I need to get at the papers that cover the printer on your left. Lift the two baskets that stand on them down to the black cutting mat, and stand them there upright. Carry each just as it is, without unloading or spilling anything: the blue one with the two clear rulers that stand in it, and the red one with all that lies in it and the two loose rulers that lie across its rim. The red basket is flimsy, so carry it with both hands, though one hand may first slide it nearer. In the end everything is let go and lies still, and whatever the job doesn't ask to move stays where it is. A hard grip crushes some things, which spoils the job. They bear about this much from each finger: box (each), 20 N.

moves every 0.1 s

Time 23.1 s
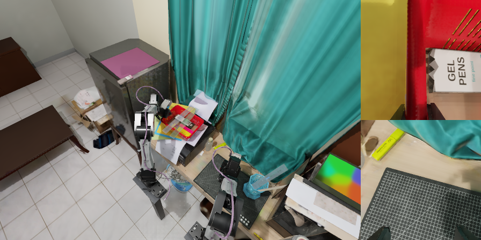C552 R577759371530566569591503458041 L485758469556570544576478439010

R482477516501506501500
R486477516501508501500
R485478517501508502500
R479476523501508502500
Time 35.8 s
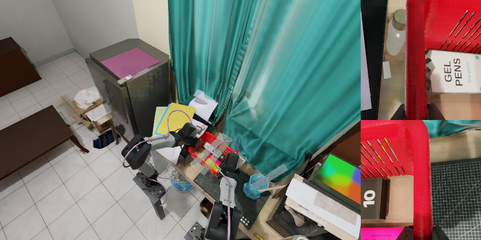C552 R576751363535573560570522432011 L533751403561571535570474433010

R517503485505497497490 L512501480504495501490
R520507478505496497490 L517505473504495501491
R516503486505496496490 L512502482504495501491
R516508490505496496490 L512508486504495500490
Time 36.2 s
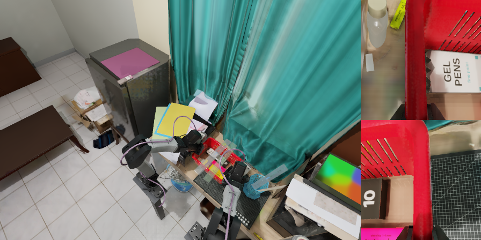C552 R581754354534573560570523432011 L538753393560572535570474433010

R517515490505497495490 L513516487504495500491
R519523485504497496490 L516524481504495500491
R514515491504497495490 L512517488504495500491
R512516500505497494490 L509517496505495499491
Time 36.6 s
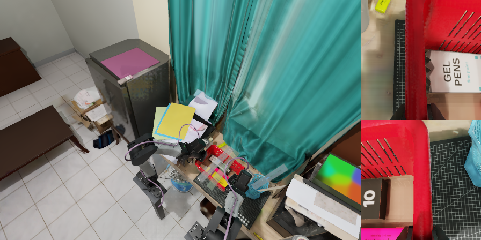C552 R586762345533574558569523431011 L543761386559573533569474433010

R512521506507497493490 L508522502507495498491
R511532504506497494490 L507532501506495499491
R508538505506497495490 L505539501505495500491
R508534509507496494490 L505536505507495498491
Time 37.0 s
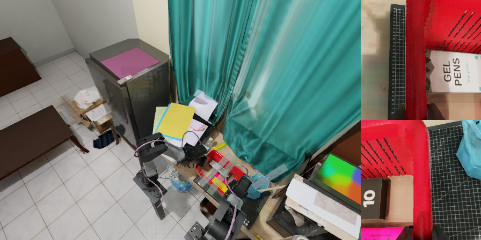C552 R586773342532576557568523430011 L544772383558575532569474433010

R510529513508496492490 L506530509508494497491
R510528514508496492490 L506530510508494496491
R509528513509497492490 L506529511509495496491
R508524513509497492490 L506525510509495496491
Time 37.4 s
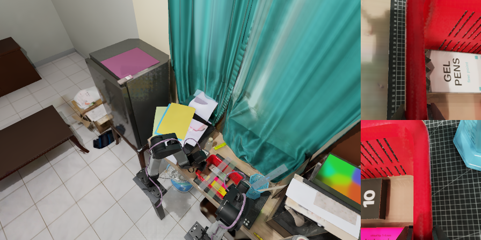C552 R587789341532576557568523431011 L545788381558575532570474433010

R507520512508497492490 L505521510508495497491
R508513513508497492490 L505515511508495496491
R508510513508497492490 L505512512508495496491
R506506512508497492490 L503508511508495497491
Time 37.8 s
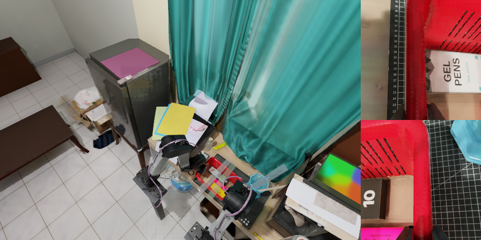C552 R588798342532575558568524431011 L545797381559574533570474433010

R505504512507497493490 L502506510507496498491
R504502511507497493490 L502504510507496498491
R503502510506497494490 L501504509506496499491
R503503509505498494490 L500505508506496499491
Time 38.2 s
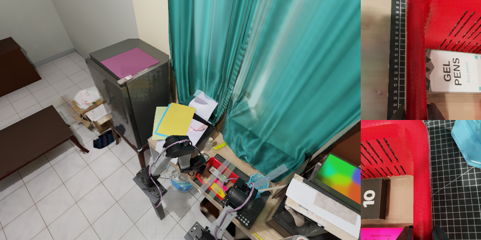C552 R589800343534573560569524432011 L546799382560572535570474433010

R501505507504498496490 L499506507505496500491
R501507506503498497490 L498508507505496501491
R500509504503498498490 L497510506504497502491
R498509504 L496509505504497503491
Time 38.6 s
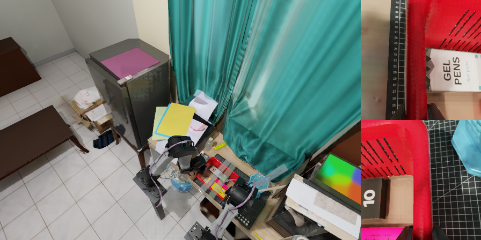C552 R590800344536570562570523433011 L547800383562570536569473433010

R497508503 L495508504504497504491
R495508502 L494507503503497504491
R495508501 L493507503503497505491
R495507502 L493507503503497505491
R495507502 L493507503503497505491
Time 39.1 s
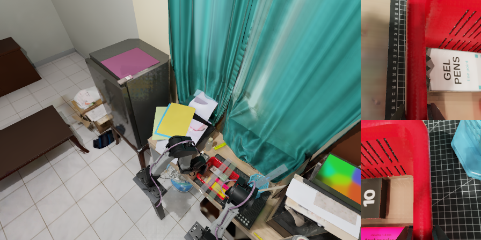C552 R591800344537569562571523433011 L548800383562569536569473433010

R495508501 L493507503503497504491
R495508501 L493506503503498504491
R495507500 L493506503503498504491
R495507500 L493506503502498504491
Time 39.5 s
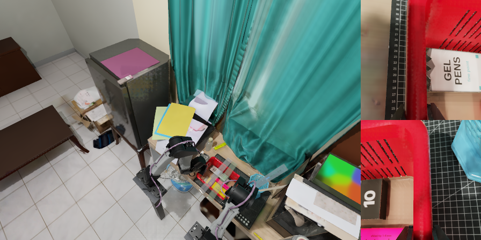C552 R591800344537568563571523433011 L548800383562569537570473434010

R495508499 L493505503502498504491
R495508499 L493505503502499504491
R495508499 L493505503502499504491
R495507499499499501531 L494505502501499504532
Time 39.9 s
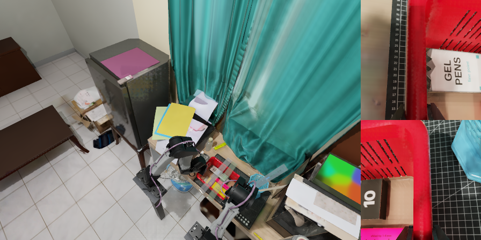C552 R591800344537568563571523433014 L547801383562569538570474434013

R495508499499499501531 L494505502501499504532
R495507499499499501524 L495504503501499503524
R495504500 L498498508502498500500
R497499501 L500495509502497498500
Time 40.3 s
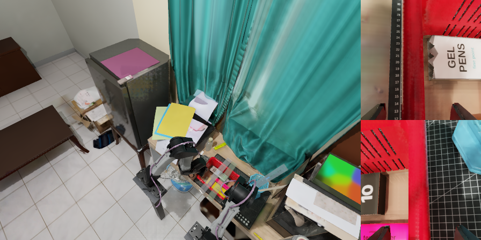C552 R590803344536569562571523433041 L546803382559572536570477432041

R498498501 L501495507501498498500
L501496506501498498500
R500493496 L503489502500499496500
R501487494500500499500 L504483497498500493500
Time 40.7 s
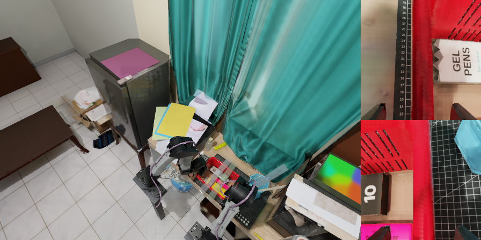C552 R590802344536569563571523434041 L546803383558572538571478433041

R498476489 L498473492498501494500
R495466486 L492464488498501494500
R492459481 L487456484498501495500
R488458477 L482455482497501497500
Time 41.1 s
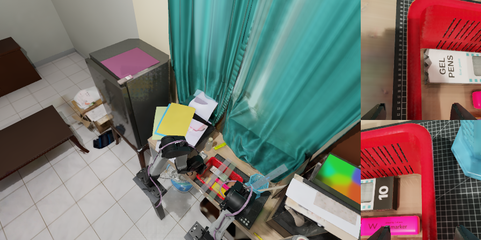C552 R588793341538567564571523433041 L543793382562568539570475433041

R485459477 L480457478497501500500
R482461477497499503500 L479459478497500502500
R481468478495499504500 L478466479496499504500
R479475477493499506500 L475474481496499506500
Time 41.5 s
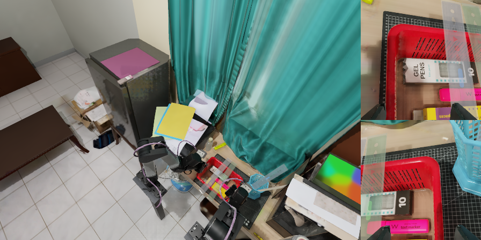C552 R586772337542561568572523435041 L541773376568563538566470432041

R481490478492499507500 L476489485496499508500
R484498481491499507500 L479497488496499508500
R489504487492499506500 L485505492496499507500
R493503492495499504500 L491504494497499505500
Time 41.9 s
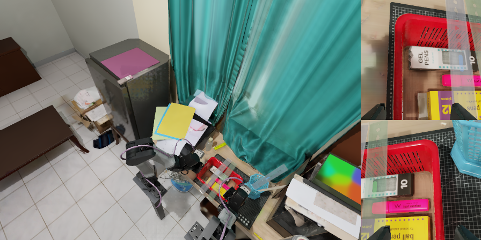C552 R581771332538567564571523433041 L536770374563568537569473432041

R498499497498499502500 L496501495498499502500
R500495500 L499498496
R501493501 L501496496
R502493502 L502495497
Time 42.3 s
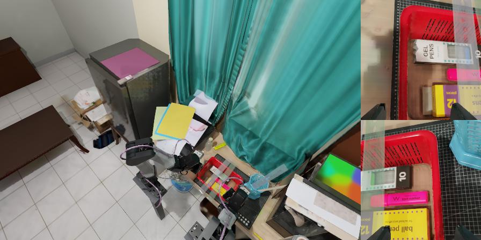C552 R580772331537569563570523433041 L534771373561570537570474433041

R502493502 L502495497
R502494502 L502496498
R501497501 L502497499
L502498500
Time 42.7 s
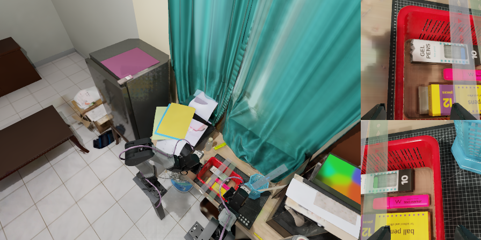C552 R581770332537568563571523434041 L535771373562569537570473433041

L502498501
L501499500
hold
hold
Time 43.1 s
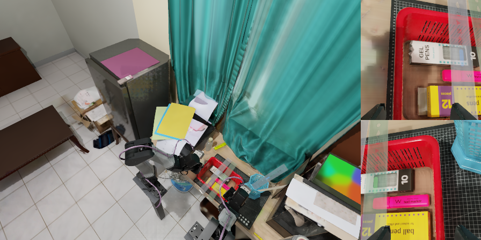C552 R581770332537568563571523434041 L535770373562569537569473433041

hold
hold
hold
hold
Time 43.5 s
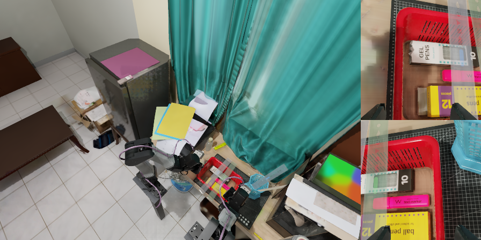C552 R581770332537568564571523434041 L535770373562569537570473433041

hold
hold
hold
hold
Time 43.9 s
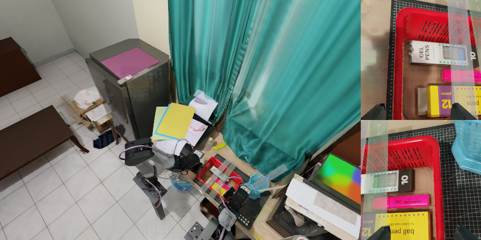C552 R581770332537568564571523434041 L535770373562569537569473433041

hold
hold
hold
hold
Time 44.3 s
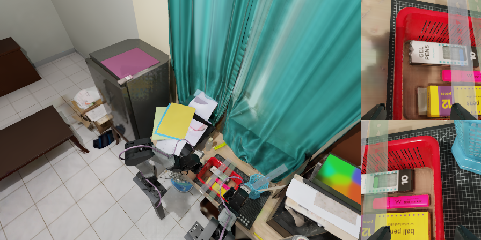C552 R581770332537568564571523434041 L535770373562569537569473433041

done
